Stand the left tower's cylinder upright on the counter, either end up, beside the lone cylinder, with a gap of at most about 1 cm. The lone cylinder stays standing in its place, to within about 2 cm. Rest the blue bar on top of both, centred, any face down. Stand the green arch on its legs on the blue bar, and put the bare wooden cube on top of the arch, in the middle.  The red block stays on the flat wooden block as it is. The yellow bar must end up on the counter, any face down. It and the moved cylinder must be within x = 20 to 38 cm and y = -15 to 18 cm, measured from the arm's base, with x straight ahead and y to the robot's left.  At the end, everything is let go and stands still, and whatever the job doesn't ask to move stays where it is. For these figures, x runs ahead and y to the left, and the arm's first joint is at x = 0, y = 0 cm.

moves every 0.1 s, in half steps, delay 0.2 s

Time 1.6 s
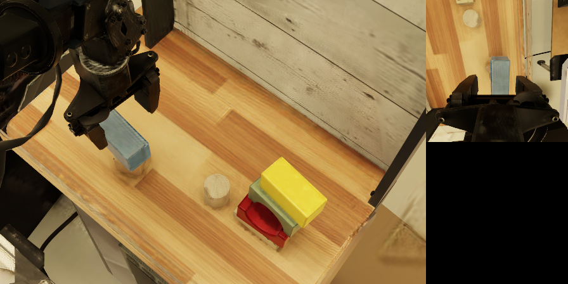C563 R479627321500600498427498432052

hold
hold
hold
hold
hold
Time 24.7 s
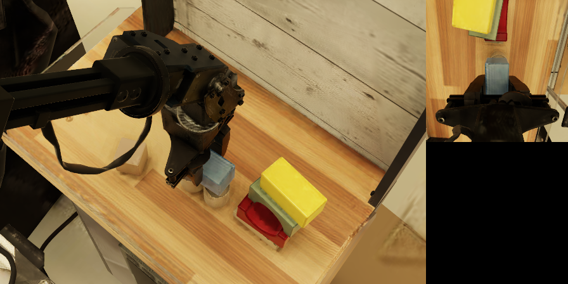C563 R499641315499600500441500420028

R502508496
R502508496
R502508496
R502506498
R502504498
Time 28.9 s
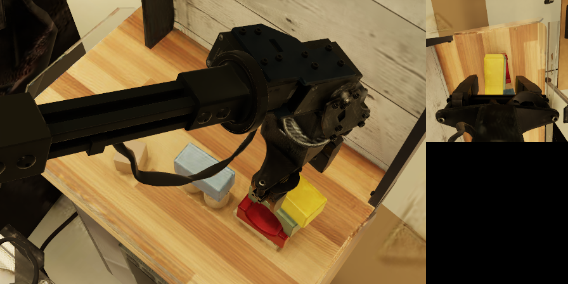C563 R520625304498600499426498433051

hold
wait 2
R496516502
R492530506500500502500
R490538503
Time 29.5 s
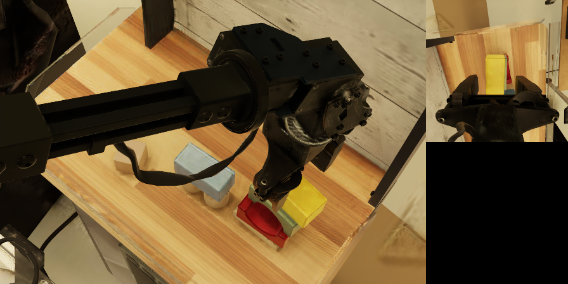C563 R521625304500600500426500433051

R490538503
R488532501
R490524501
R490514501500500504469
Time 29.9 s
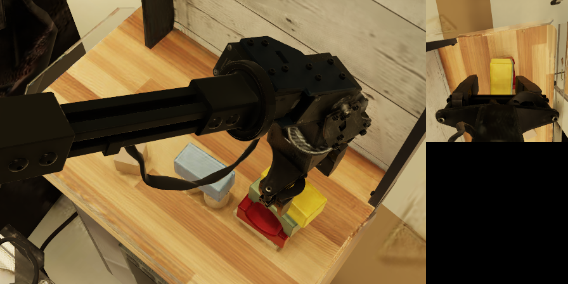C563 R522630304500600500426500433051

R492508500500500504469
R492506500500500504481
R492506500498500502492
R492504500498500502492
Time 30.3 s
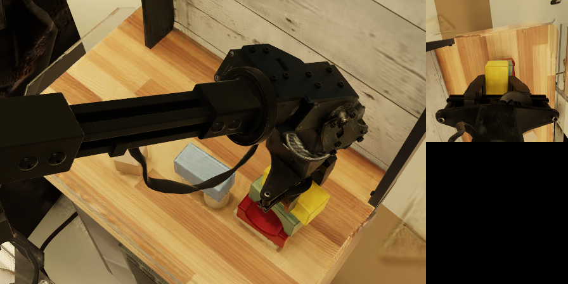C563 R521631304500600500426500433029

R490504501500500504492
R496494502500500500490
R500482502502500498490
R500468502
R500454502
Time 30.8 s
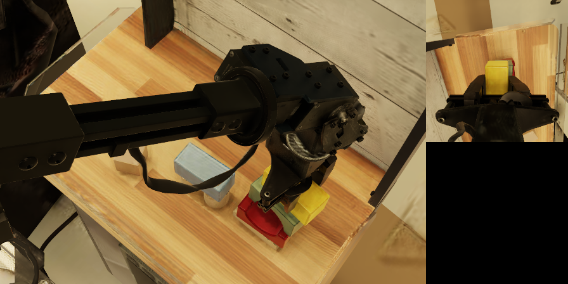C563 R521631304500600500426500433029

R498468500
R504478506
R502486504
R502486504
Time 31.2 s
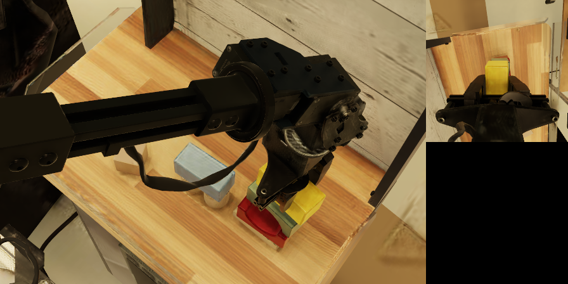C563 R520629304498600499426497433029

R502488504
R502488502
R502490502
R502494502
hold
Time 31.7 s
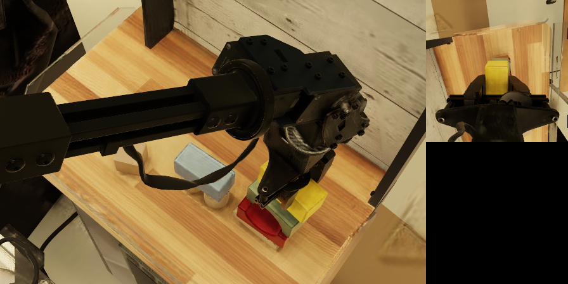C563 R520628304498600499426498433029

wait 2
R487492513
R477484525
R462496546498498500490
R453512559
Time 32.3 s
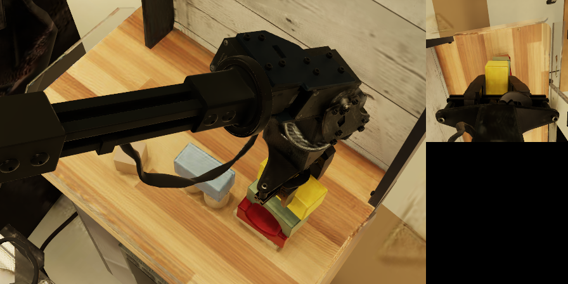C563 R519626305498600499426498433029

R449518561
R466514538
R470522536
R462534544
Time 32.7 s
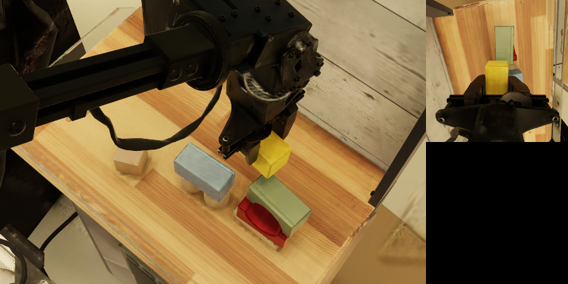C563 R511626317499600499426499433029

R451540553496498500490
R460530538496496500490
R464540534496496502490
R464552538
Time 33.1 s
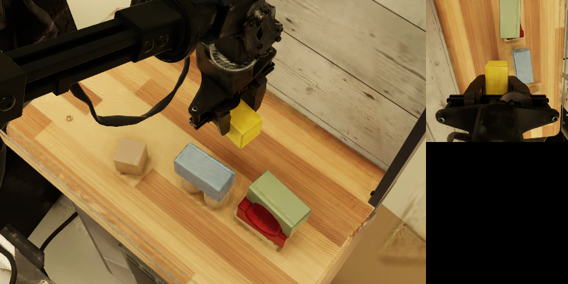C563 R505629325501600501426501433029

R460558538
R466548530494498502490
R477546517
R487546511
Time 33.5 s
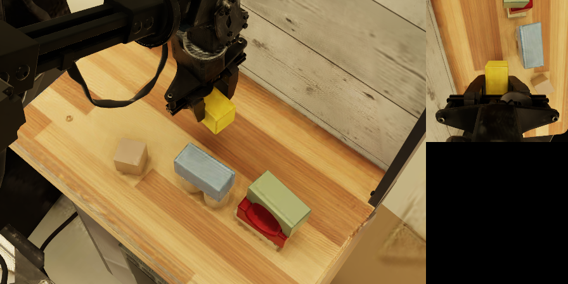C563 R498637332500600500426500433029

R490544505
R490538503
R490532501
R490528501
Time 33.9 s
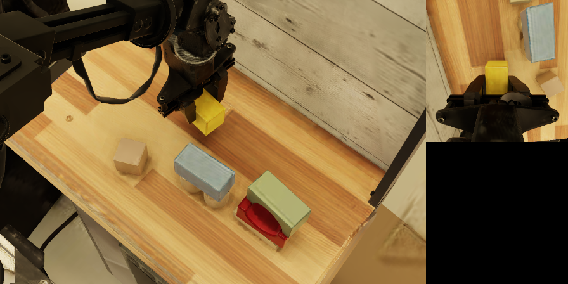C563 R497643334500600500426500433029

R492526500
R496528498
R496528496
R494526494
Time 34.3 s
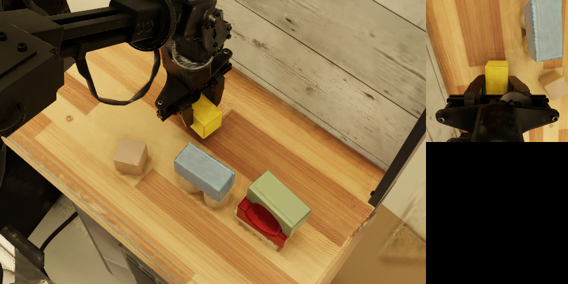C563 R497646335500600500426500433029

R494520496
R496514496
R496512496
R496510496
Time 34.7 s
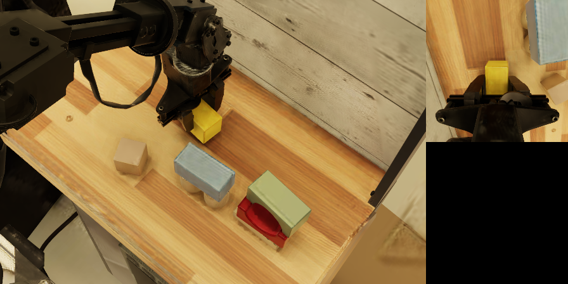C563 R497648335500600499426500433029

R496510498
R496512496
R496508496
R498504498
hold
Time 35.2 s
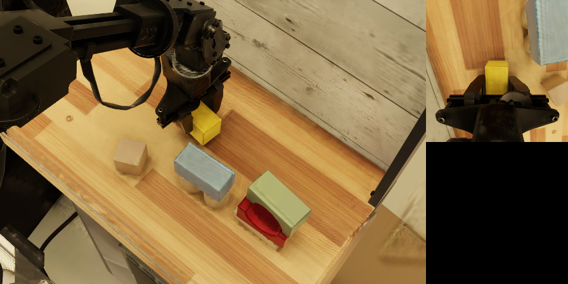C563 R497649335500600499426499433029

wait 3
R498504500
R498506500
R500504500500500500514
R500502500500500500513
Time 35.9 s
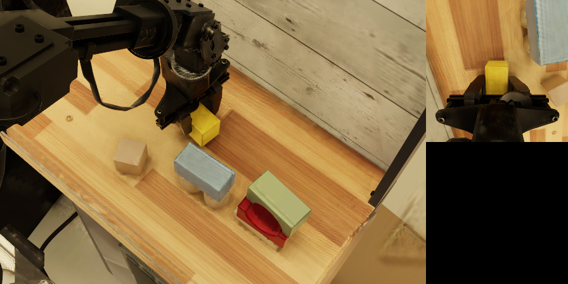C563 R496649335500600499426499433030

R500502498498500500509
R500502498
hold
hold
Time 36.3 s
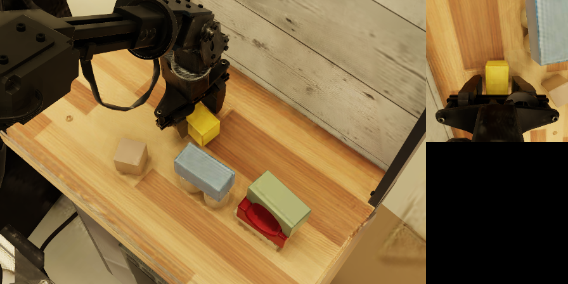C563 R496650335500600499425499433040

R502470504502498500512
R507438510504498498512
R510418503504500498507
R514410497
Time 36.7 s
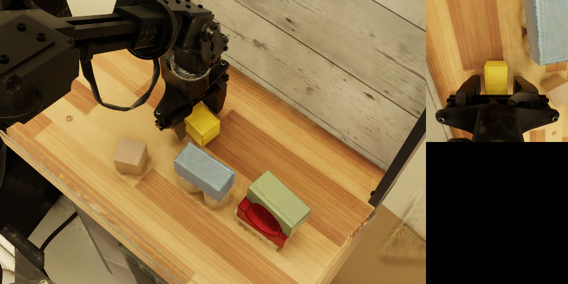C563 R495648333498600496426496433050

R529430474
R542452454504498500500
R551464439
R553472435
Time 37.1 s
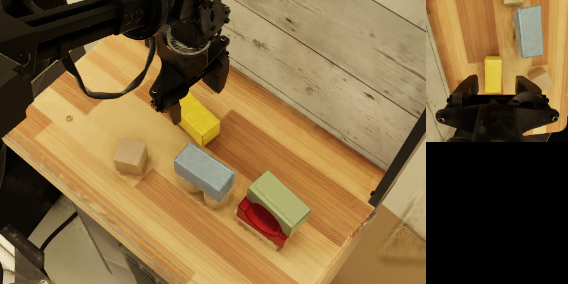C563 R500634330500600499428499431051

R548484431
R546488429
R535490446
R531492452500504502500
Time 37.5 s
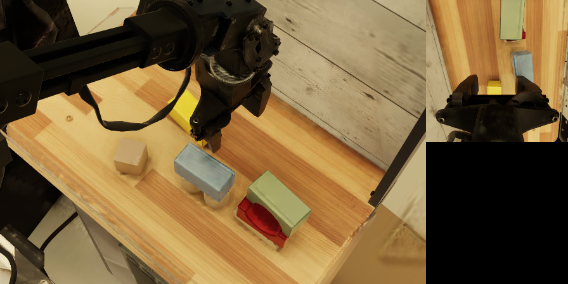C563 R509632318500600499427499431051

R528496456
R528498454
R522498463
R518498469
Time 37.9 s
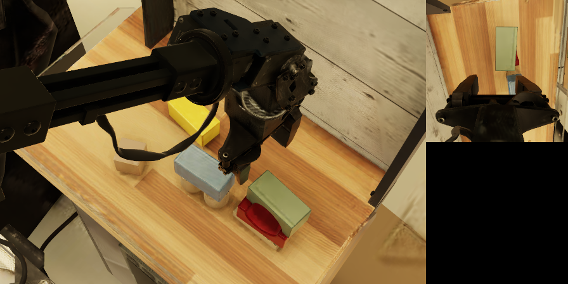C563 R514632311499600499427499431051

R515496475
R513498479
R511500481
R509504481500500502500
